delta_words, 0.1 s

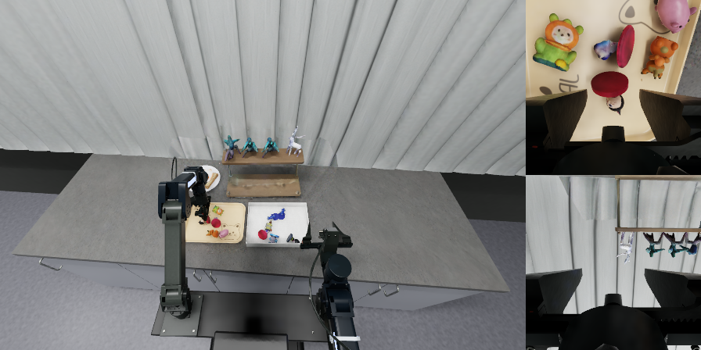R 209 711 347, -1 6 100, -100 1 -1, 84. L -280 926 509, 5 95 -30, 10 -30 -95, 56. Camera 987, 0 77 63, 100 0 0

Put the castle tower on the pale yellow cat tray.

R right 0 L right 20 up 16 near 1 tipaway 1 cw 8 tipright 1 open 1
